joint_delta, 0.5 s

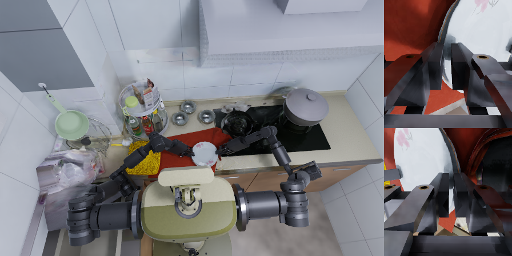R joints -64 53 70 -94 80 86 28, 417 -207 41, 6 66 -75, -7 -74 -66, 5. L joints -120 -99 145 -90 -34 81 -69, 417 -31 41, 4 -56 -83, 8 -82 56, 8. Camera -171 -4 1278, 54 -3 -84, -7 -100 -1

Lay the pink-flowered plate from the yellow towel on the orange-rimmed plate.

R496499500501503496497515 L499509509495495492493512
